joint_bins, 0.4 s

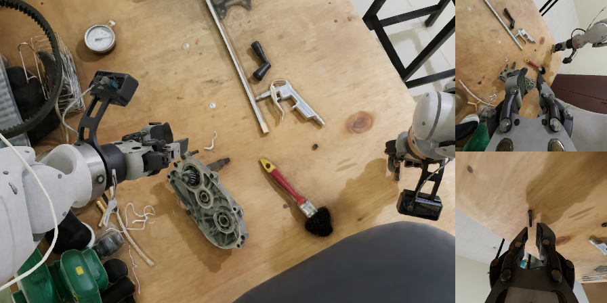R joints 38 -34 -84 -111 -103 -31 -2, 270 -377 29, -1 0 -100, 60 80 0, 16. L joints -45 -78 71 -99 -62 -37 -2, 422 3 251, 9 -77 -63, -62 -54 58, 17. Camera 194 28 1017, 23 -11 -97, -44 -90 0

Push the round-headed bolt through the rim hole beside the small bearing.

128 128 128 128 128 128 128 33 128 128 128 128 128 128 128 34
